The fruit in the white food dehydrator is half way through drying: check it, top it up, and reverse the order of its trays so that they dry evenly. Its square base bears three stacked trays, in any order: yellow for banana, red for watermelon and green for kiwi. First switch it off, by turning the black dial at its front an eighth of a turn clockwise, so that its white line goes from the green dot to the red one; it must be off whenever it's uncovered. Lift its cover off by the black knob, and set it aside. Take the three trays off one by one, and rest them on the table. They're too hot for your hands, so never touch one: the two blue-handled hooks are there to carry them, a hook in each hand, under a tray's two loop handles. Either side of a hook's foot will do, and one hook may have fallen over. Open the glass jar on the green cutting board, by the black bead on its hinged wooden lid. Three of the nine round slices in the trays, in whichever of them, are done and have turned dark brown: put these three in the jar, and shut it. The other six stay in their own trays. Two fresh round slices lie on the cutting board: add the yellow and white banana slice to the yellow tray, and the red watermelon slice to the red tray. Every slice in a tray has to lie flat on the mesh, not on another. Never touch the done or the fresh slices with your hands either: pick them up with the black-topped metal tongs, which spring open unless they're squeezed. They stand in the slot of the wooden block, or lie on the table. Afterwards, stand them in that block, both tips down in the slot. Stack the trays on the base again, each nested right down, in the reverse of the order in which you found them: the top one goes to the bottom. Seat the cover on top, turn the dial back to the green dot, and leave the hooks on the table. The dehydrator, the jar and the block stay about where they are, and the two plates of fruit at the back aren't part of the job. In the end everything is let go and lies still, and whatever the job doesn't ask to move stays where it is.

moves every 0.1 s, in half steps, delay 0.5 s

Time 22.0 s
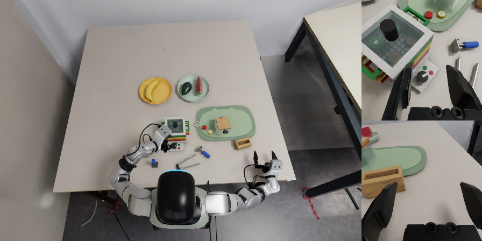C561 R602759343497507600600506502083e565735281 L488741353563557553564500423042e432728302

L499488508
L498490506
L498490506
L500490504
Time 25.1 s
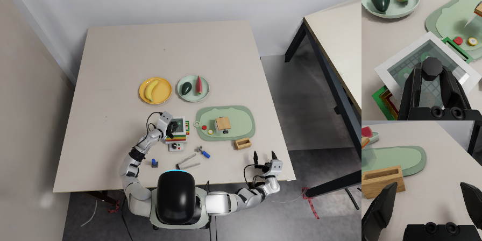C561 R602759343497507600600506502083e565735281 L491743373558551564574501433022e440728309

L408486477498484498490
L393500488498480498490
L387506492498478496490
L388528502502478496490
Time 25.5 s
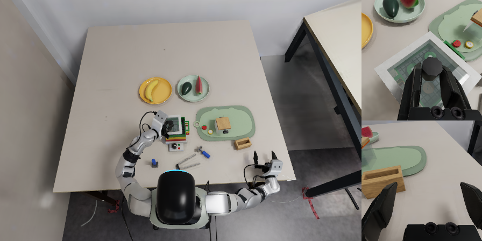C561 R602759343497507600600506502083e565735281 L484734369554549568577502437022e436726307

L395546512504480496490
L411578520502482498490
L428590527504486500490
L446606526502490502490
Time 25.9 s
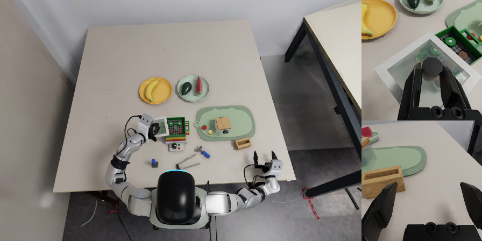C561 R602759343497507600600506502083e565735281 L467733365546551573584502446022e428725299

L451614522500492504490
L459602517498492504490
L465590511498494504490
L476574502
